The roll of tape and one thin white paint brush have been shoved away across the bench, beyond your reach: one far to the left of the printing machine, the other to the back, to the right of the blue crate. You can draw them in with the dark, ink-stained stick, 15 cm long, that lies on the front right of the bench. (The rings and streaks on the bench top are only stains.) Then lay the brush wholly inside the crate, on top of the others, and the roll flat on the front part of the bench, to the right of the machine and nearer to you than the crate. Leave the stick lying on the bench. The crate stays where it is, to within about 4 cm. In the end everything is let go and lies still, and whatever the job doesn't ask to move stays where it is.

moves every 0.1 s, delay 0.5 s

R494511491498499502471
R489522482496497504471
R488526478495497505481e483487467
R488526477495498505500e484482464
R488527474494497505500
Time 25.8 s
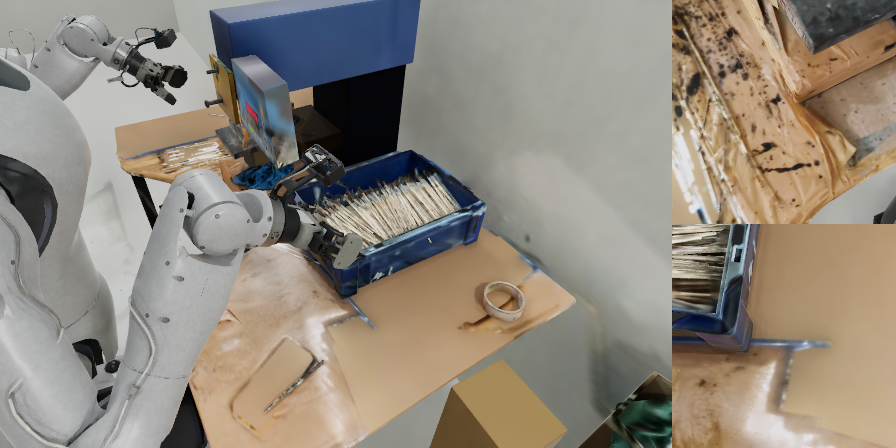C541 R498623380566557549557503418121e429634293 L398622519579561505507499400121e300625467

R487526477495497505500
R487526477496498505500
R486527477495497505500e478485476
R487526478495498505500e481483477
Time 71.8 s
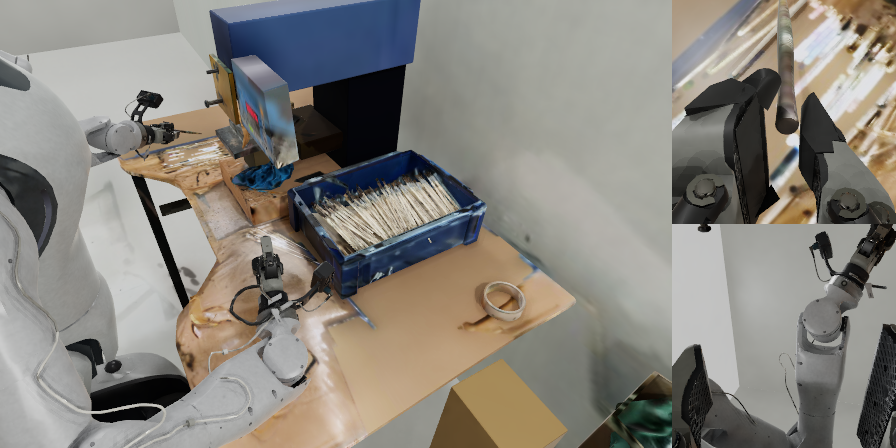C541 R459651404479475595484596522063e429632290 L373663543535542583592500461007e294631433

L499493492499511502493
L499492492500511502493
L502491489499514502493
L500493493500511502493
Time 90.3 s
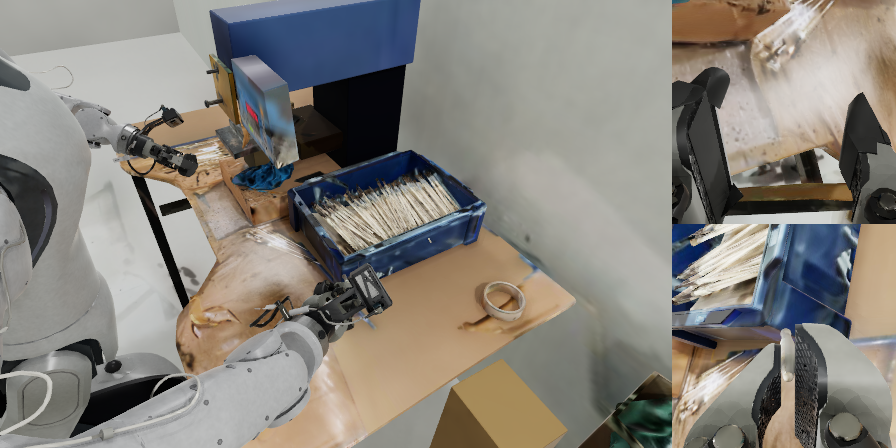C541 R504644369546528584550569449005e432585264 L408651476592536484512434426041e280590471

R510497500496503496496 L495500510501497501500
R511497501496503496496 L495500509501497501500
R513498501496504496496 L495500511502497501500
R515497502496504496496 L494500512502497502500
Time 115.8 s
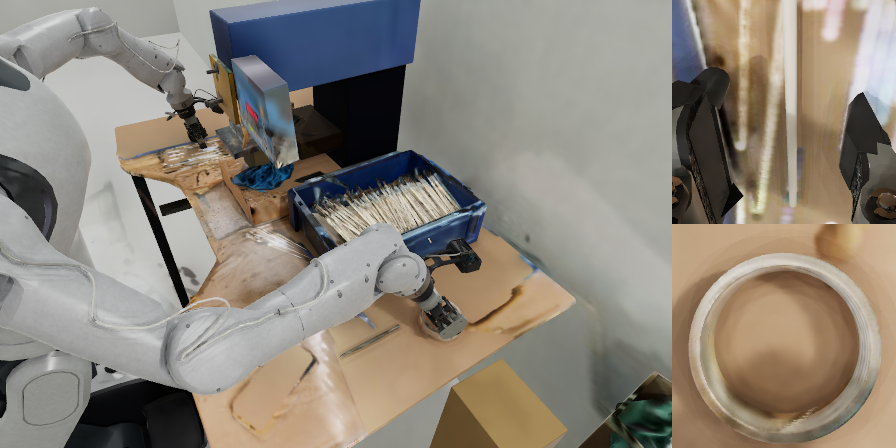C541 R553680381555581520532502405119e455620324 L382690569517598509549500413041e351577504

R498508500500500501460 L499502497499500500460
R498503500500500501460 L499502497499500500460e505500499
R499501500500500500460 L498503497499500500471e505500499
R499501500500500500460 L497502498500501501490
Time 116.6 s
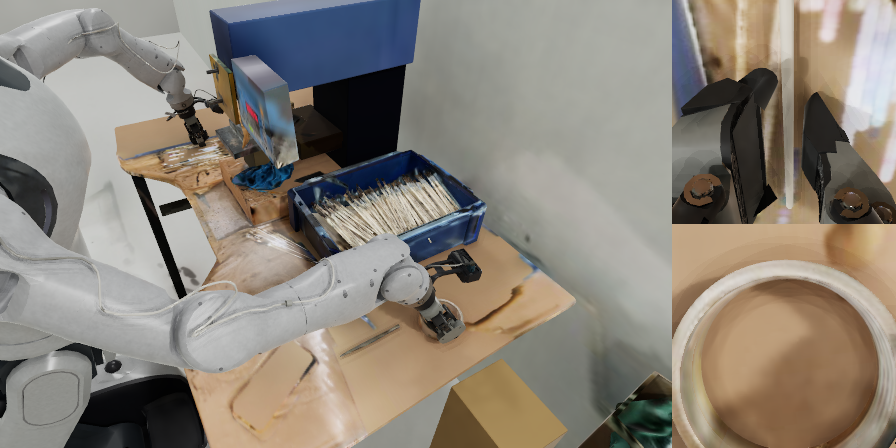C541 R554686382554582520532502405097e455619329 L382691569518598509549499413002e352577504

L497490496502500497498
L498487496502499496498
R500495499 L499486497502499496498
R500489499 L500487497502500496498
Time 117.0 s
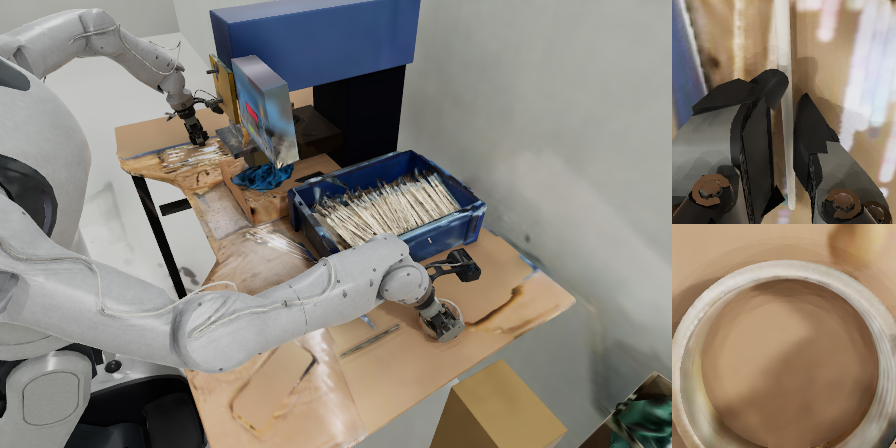C541 R554686383554582520532502405097e455619329 L382691569518598509548499413002e352576503

R501484499 L499487498502500495498
R501484499 L499487497502500495498
R502483499 L498487497502499496498
R502482499 L500487497502500496498
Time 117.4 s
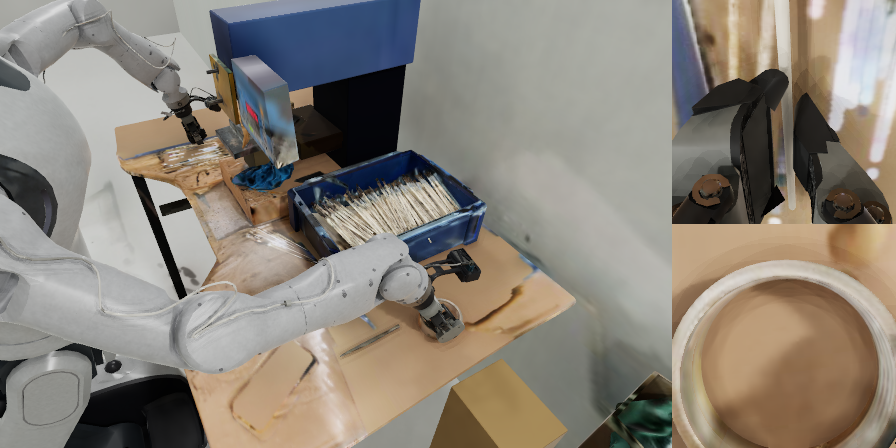C541 R553686383554582519531502405097e455619329 L381688567521597511549500413002e349571504

R503482499 L500488497502500496498
R502485499 L499490498502499497498
R502491498 L499495499
R502496498 L500498500
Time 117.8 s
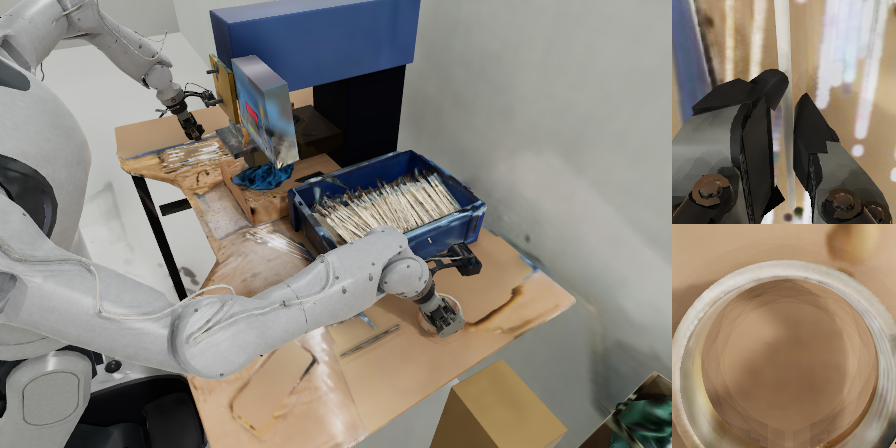C541 R553681383554582519531502405097e455619327 L381683566527595514548499412002e344565504

R502498499
R501498499
R501498500
hold
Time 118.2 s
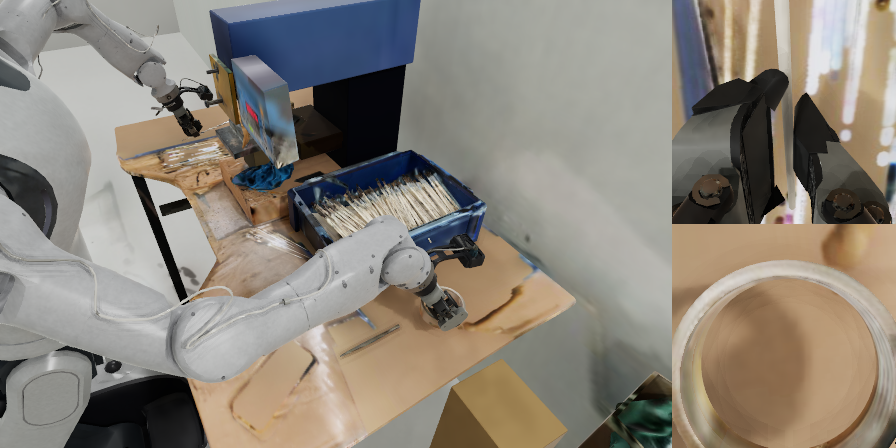C541 R553676383554582519532502405097e456618325 L381679565531594516549499413002e339561503

hold
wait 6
R494500498500498500490 L500498494501502498498
R489500496 L500495489501504496498
R486502494500497501490 L499495485501504495498
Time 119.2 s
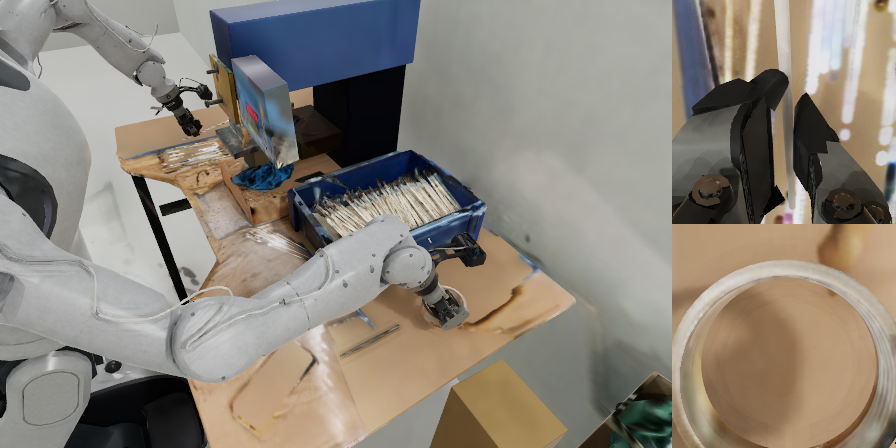C541 R554675382554582519531502405097e456618324 L381678565531594517549499413002e338560503

R485503494500497501490 L500494486501503495498
R486502493500497500490 L500494485501503495498
R485503494500497500490 L501493486501503495498
R490503495 L500496490500502497498
R489502495500498500490 L500496491501503497498
R487501495500497500490 L500495489501504496498
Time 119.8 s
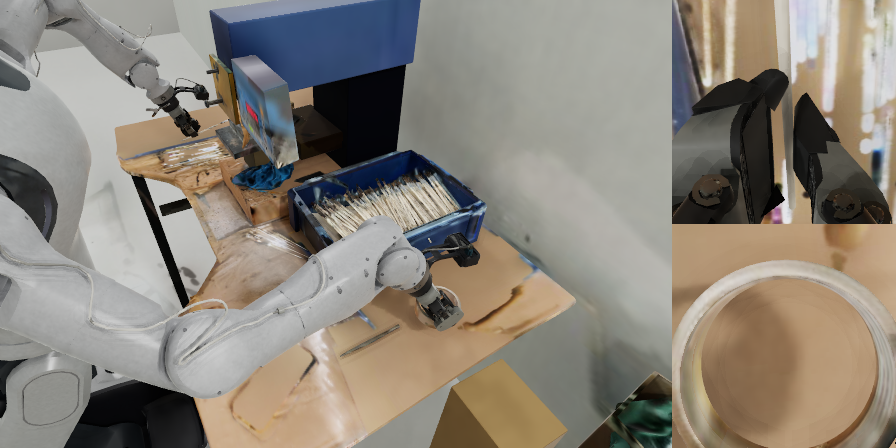C541 R550675382553582521534502406097e455620320 L381677561537591517544499410002e334557502

R485502494499497500490 L499495486501503496498
R485503494499497500490 L499494486501503496498
R485502494500497501490 L499494485501504496498
R485503493500497501490 L500494486501504496498e492494496
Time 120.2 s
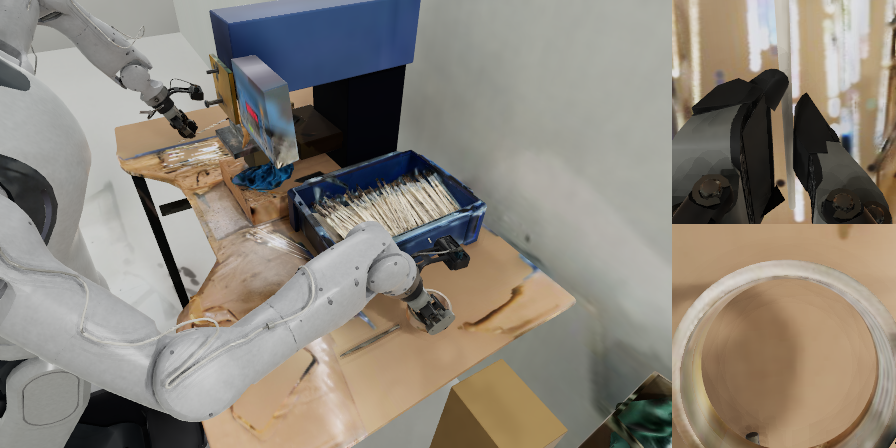C541 R545675380553582524538502407097e452621314 L381675556543589517541498409002e331554501

R490502495 L500496490501502497498e493496497
R489502496500498500490 L500496491501502496498
R487501496500497500490 L500495488501503496498
R485502494 L499495486501504496498
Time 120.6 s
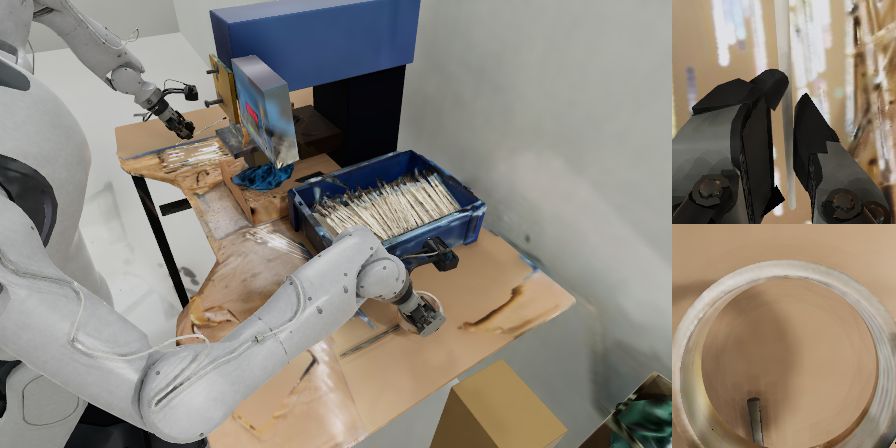C541 R540675378552582525542502409097e450623309 L381673551549586516536497407002e328551500

R485502494500497500490 L499494486501504496498
R485502494500497500490 L498495487501504496498
R486502494500497500490 L499494487502504496498
R489502496 L499496491501502498498
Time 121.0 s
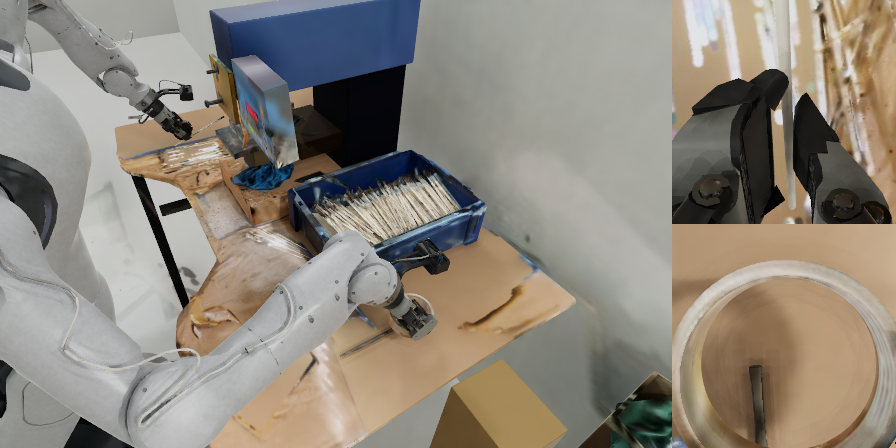C541 R535675377551582527545502411097e448623304 L381671546554582515532497405002e326549499

R489502496499498500490 L500496490500502498498
R487501495500497500490 L501495488501503497498
R485502494500497500490 L501496486501504496498
R485502494499497500490 L501496486501504496498
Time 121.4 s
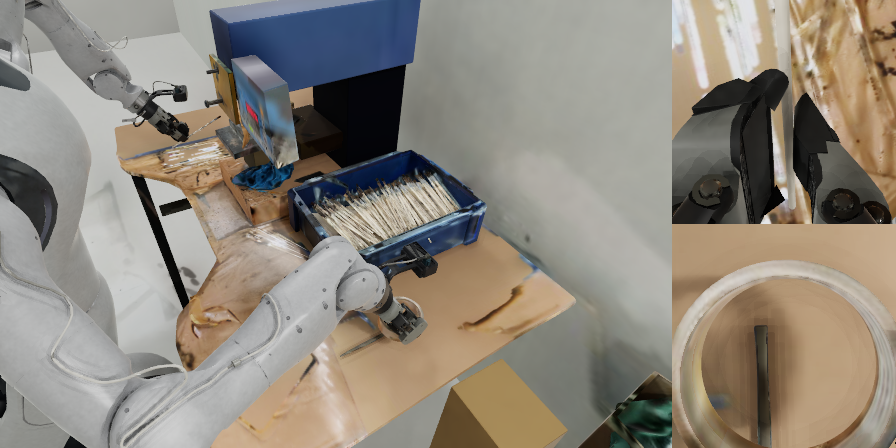C541 R530675375550582529548502412097e446623299 L381668540561578513526497403002e325547498

R485502495500497501490 L500495486501503497498
R485501495500497501490 L500495485500503497498
R486502494500497500490 L501495487500504497498
R485502495500497500490 L501496487501504497498
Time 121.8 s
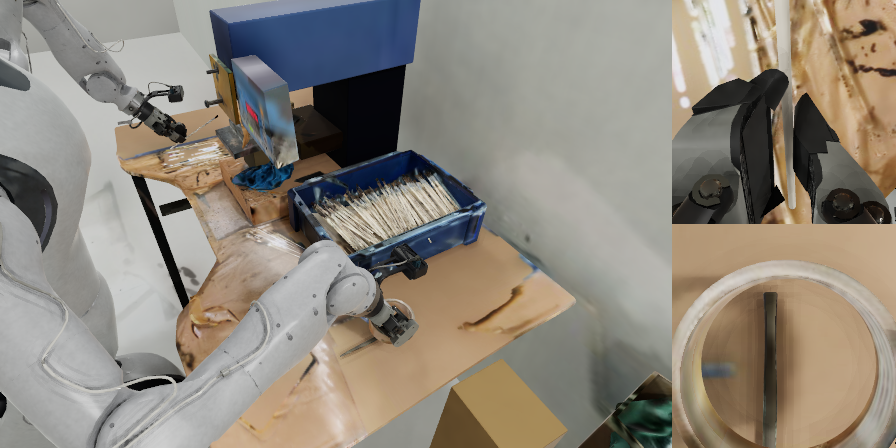C541 R525675373549582531551502414097e444623295 L381666536564576512521497402002e325546497

R485502494499497500490 L502497487501504497498
R485501495500497500490 L503497486500503497498
R485501495500497500490 L503497486500503497498
R485502494500497500490 L503497485500504498498
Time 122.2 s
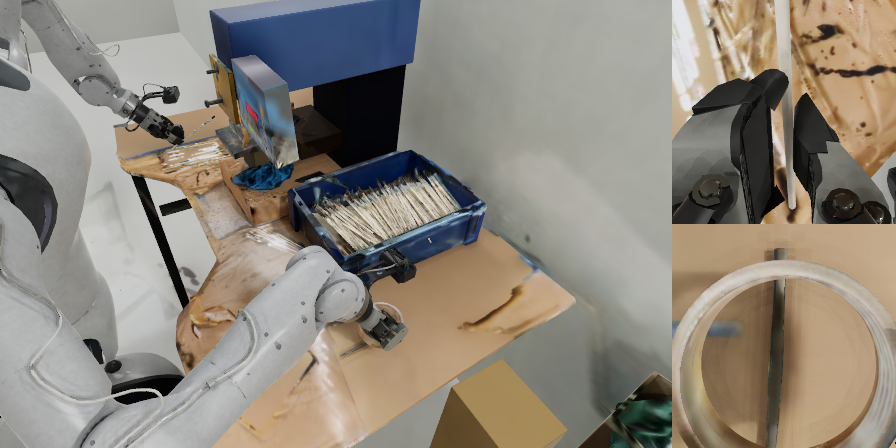C541 R519675372547582533554502416097e441622290 L382665530569572509516496401002e325544496

R485502495500497500490 L503496486500504498498
R485502494499497500490 L503496487500504498498
R487502496499497500490 L502498490500503498498
R487501498500497500490e493500493 L503498490500503498498
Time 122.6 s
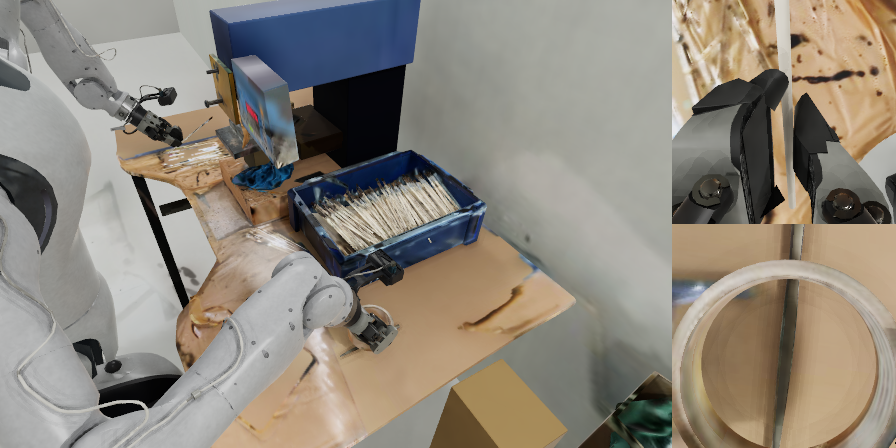C541 R513675370546582535558502419097e438620285 L383663523573568505510497401002e324544496

R486501499500497500490e492499493 L504498487499503499498
R484502499500496501490 L505498486499503499498
R483502498500496501490 L505498487499504498498
R484501498500497500490 L506497486499504498498
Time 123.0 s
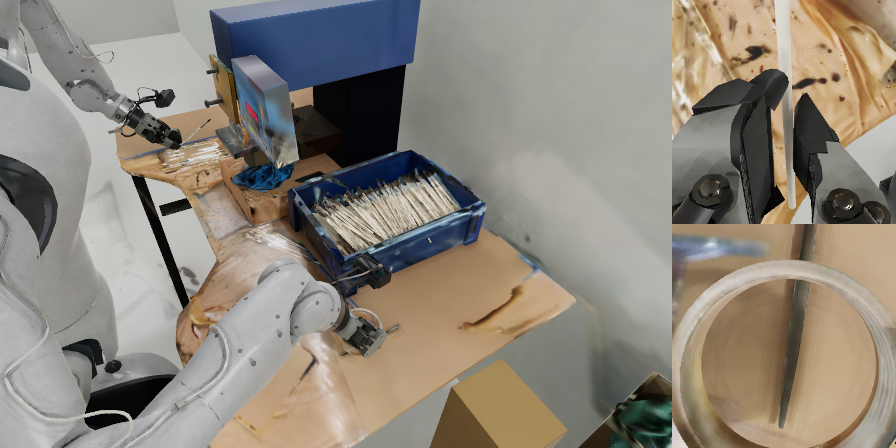C541 R509676368545582536561502421097e436618281 L384662518575566502505496400002e324543496

R484502499500497500490 L506498486499503499498
R484502499500496500490 L506497486499504498498
R487501498499497500490 L505498490500503499498e495501499
R488501501499497500490 L506499490500503499498
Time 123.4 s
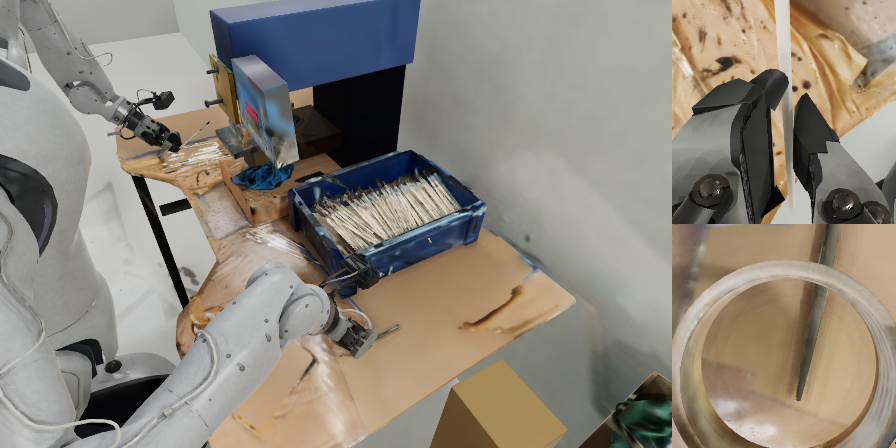C541 R503676368542582539565502424097e434617278 L386661513577564497500495400002e324543496

R487501504500497500490 L506499487499503499498
R485502505500496501490 L506499486498503499498
R484503506500496501490 L507498486499504499498
R484502506500496501490 L507499487499504500498
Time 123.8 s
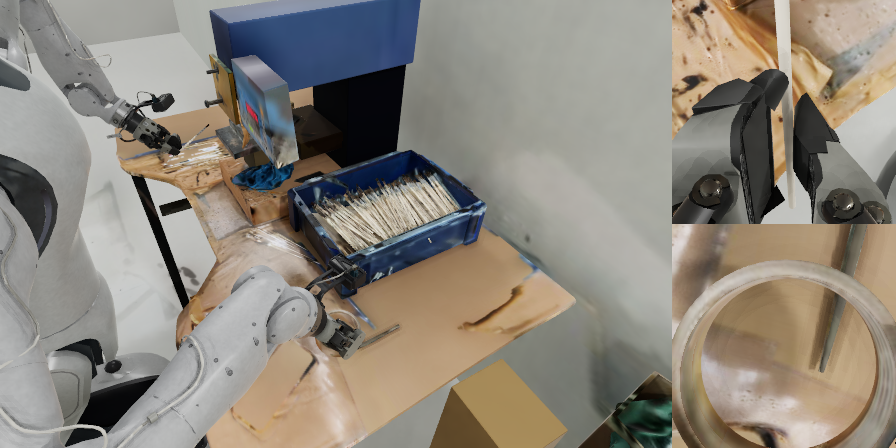C541 R498676367541582540568502427097e432615275 L387660508577563493495494400002e324543496

R483502506500496500490 L507499487499503500498
R484502505500496500490 L507499486499504499498
R487503504 L505500490499503500498
R490502506499498501490 L505501490499502500498
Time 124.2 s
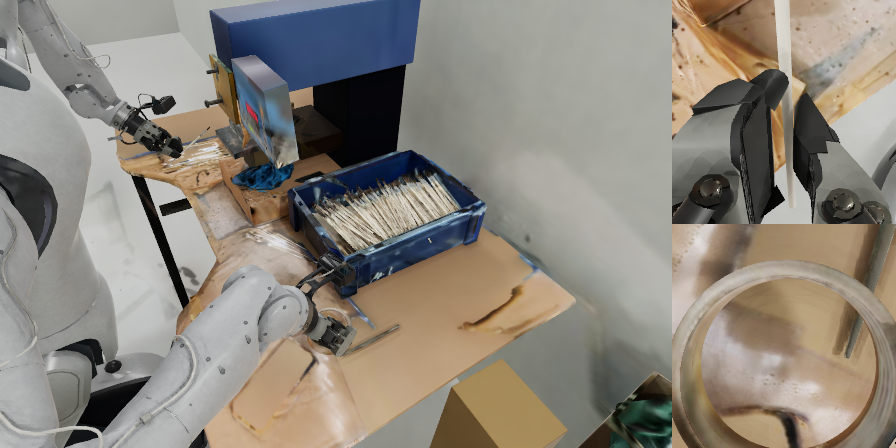C541 R493675369540582542571502430097e432614274 L389660502578562489491493401002e323543496

R489502509499497500490 L505500487498503500498
R488500512501496500490 L506500485498504500498
R487500512501496501490 L506500486499504500498
R487500512500497501490 L506500485498504500498
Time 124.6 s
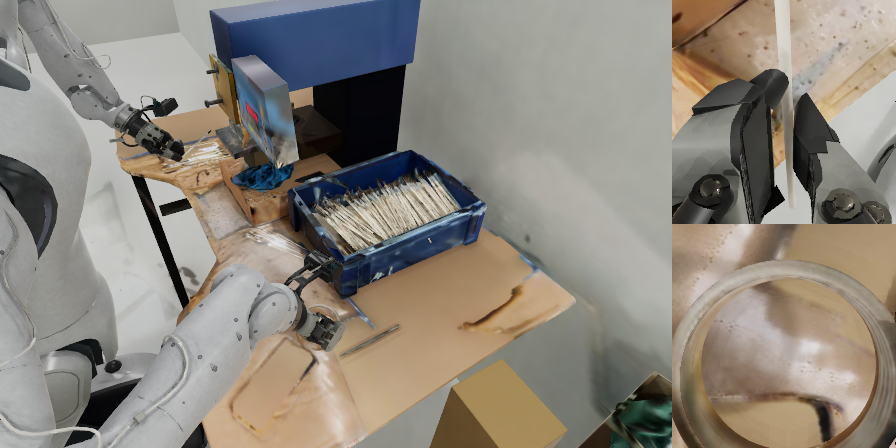C541 R488676371537582544574502433097e431614274 L392659497578561484486492401002e323543496

R487500513500497500490 L506500486498503500498
R487500513501496500490 L506500486499503499498
R490501510501497501490 L505500488499503499498
R490501510500497501490 L505500488498503500498
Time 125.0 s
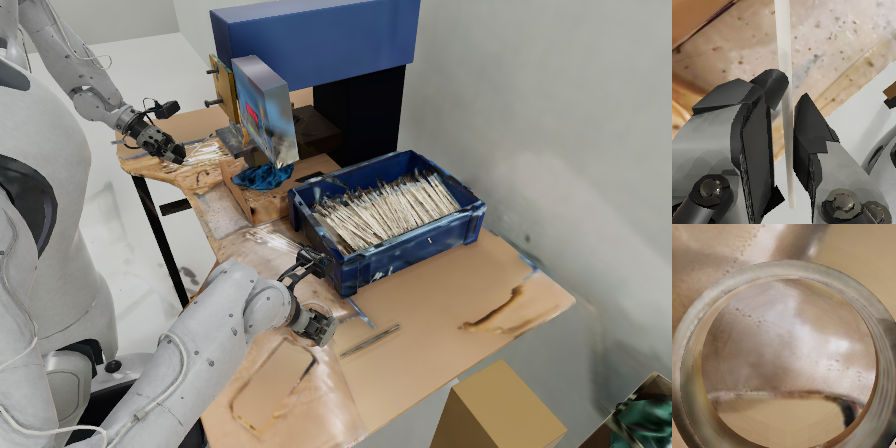C541 R484676374535582545577502436097e431615275 L395659492577560479481490402002e323544496

R490500512500497500490 L505500487498502501498
R488500514501497500490 L506500486498502500498
R488500514501497500490 L506500486498502500498
R488500513500496501490 L506500486498503500498
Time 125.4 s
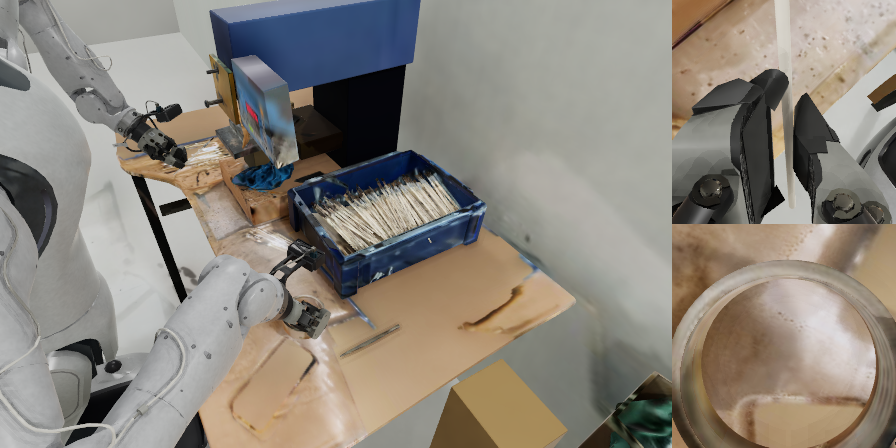C541 R481676378534582546579502439097e432617276 L397659487577559475477489403002e323545496

R489500514500496501490 L506500485498503500498
R489500514501497500490 L506500485498502500498
R490500511 L505500488
R490501510500497501490 L505500489498501500498
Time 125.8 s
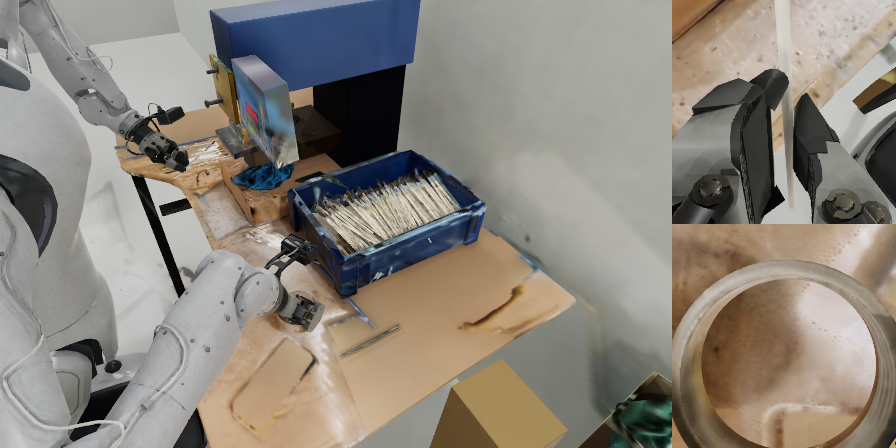C541 R477676382532582547581501442097e432619278 L399658482576558472474487404002e323546497

R490501512500496500490 L506500487498502501498
R490502513500497500490 L506500486498501501498
R489502513500497501490 L506499486497501500498
R489502513501497501490 L506500486497501500498
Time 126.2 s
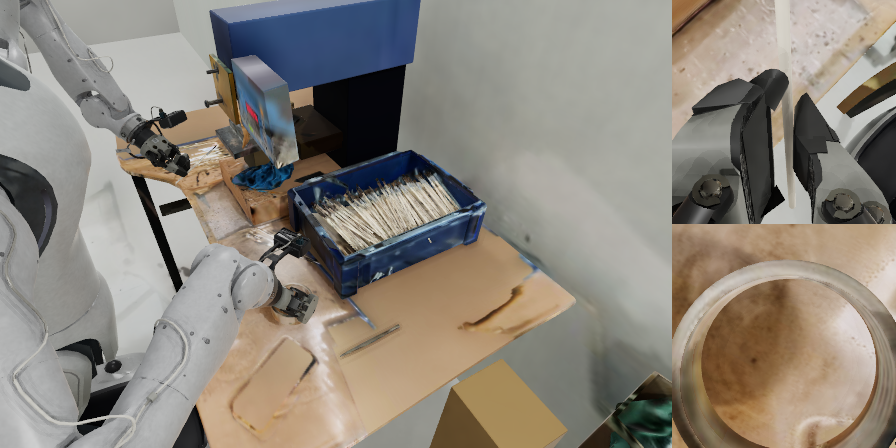C541 R474676386530582549584502445097e433622281 L401658476575557468471485405002e323547497

R489502513501497500490 L506500485497501501498
R492502508 L504500490
R495505505 L504500491
R497509503 L505500489498500501498
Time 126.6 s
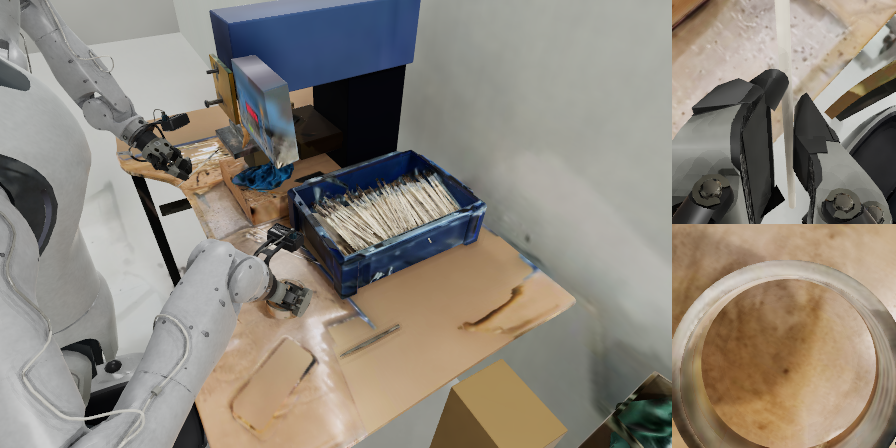C541 R470677391528582549586501449097e433624284 L404658471575557465470483406002e322549498

R496511503500499501490 L506499485496500501498e493510501
R495512502 L506500485497500501498e492511501
R496512502 L507498486497500500498
R495512502 L507498488497500500498
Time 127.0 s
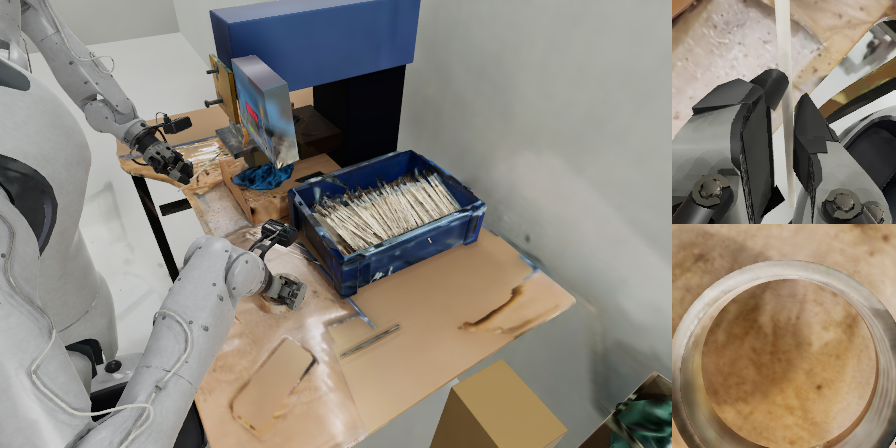C541 R468677394527582551587502451097e433626286 L406658467574556463469480407002e321551498

R496509502 L506500487497499501498
R496507501 L506500486497498501498
R497506501 L506499485497499501498
R497507501 L506499486497499502498
